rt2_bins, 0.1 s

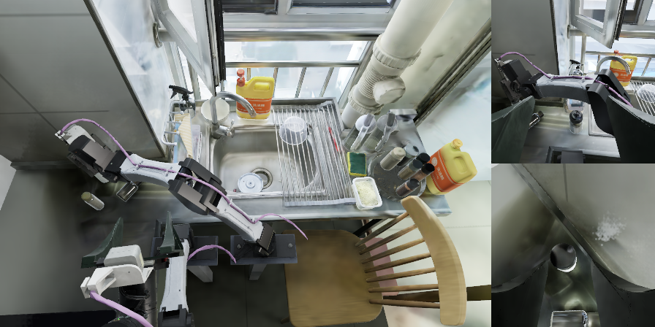R 273 441 157, 54 71 -46, 80 -60 1, 52. L -38 131 459, 98 11 18, 11 -99 0, 87. Camera -193 -47 962, 48 -3 -88, -3 -100 2

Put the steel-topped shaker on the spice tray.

0 128 128 128 128 128 128 105 128 128 128 128 128 128 0
